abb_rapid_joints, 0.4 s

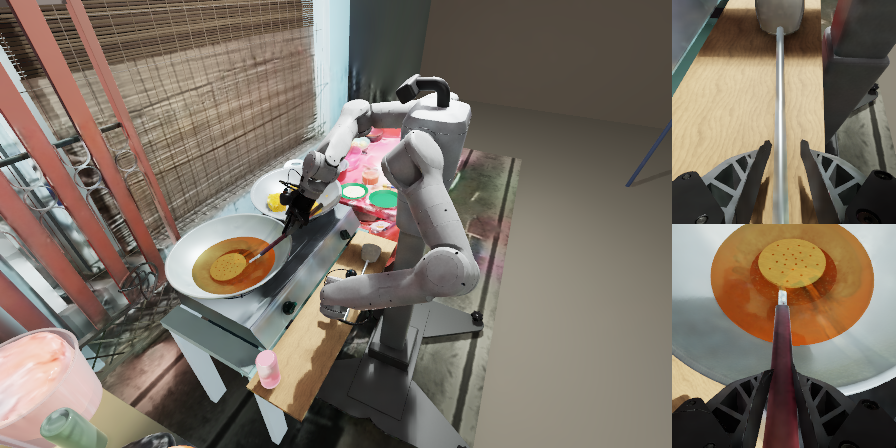R joints -8 -98 -9 -86 129 29 -57, 360 270 438, 35 39 -85, 73 -69 -2, 20. L joints 143 -48 -107 -102 5 -22 -66, 111 258 242, 5 -67 -74, -100 -7 0, 30. Camera -119 907 1103, 33 -71 -62, -91 -42 0
T_ROB_R: MoveAbsJ [-8.1,-97.9,-9.5,-86.3,128.9,29.3,-56.7], vmax, fine, tool0;
T_ROB_R: g_MoveTo 19.5;
T_ROB_L: MoveAbsJ [142.7,-48.1,-106.8,-101.8,5.2,-21.7,-65.5], vmax, fine, tool0;
T_ROB_L: g_MoveTo 30.0;

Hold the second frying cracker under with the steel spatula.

T_ROB_R: g_MoveTo 0.0;
T_ROB_L: MoveAbsJ [139.6,-49.1,-103.4,-99.1,7.3,-22.4,-64.2], vmax, fine, tool0;
T_ROB_L: g_MoveTo 30.3;
